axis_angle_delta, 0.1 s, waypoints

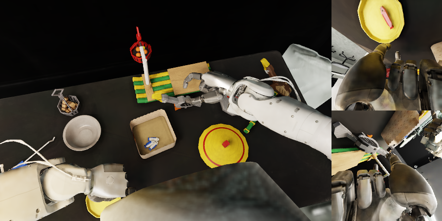R 540 -115 94, 6 75 -66, -100 9 1, 42, tips -58 -64 202, -54 -116 202, -28 -75 100, -8 -78 94, 10 -86 82. L 271 154 46, -2 -3 -100, 21 -98 3, 25, tips -46 79 194, -45 113 195, -26 77 97, -6 80 93, 13 86 84. Camera 180 34 788, 41 -8 -91, -20 -98 0

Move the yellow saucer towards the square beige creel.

right position: 0.0 0.0 0.0; rotation: 0.59 0.01 -0.81 0.8; gripper: 4.4; thumb: 0.0 0.0 0.0; index: 0.0 0.1 0.0; ring: 0.0 0.0 0.0
left position: 0.0 1.0 -0.4; rotation: 0.51 -0.39 -0.77 3.5; gripper: 2.4; thumb: 0.0 0.0 0.0; index: 0.0 0.0 0.0; little: 0.0 0.0 0.0
